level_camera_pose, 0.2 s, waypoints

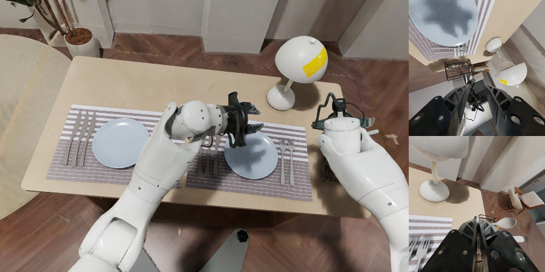R 499 668 454, 46 59 66, 86 -48 -18, 4. L 215 609 395, 83 43 35, -20 -37 91, 28. Camera 849, 8 88 48, 100 -9 0
R625667363546559566586452482004 L554652349583543535480463591028

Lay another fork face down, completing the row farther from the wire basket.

R622649363546558567586453482000 L557654350583544535482463591028
